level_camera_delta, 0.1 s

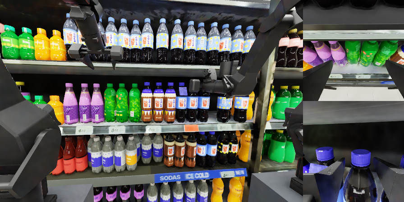R 244 -22 604, -41 -6 91, 91 0 41, 46. L -212 -93 470, -7 64 77, 100 0 9, 86. Camera 194, 0 11 99, 100 -1 0

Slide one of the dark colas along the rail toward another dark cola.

R518501476500506500501 L500500500500500500500
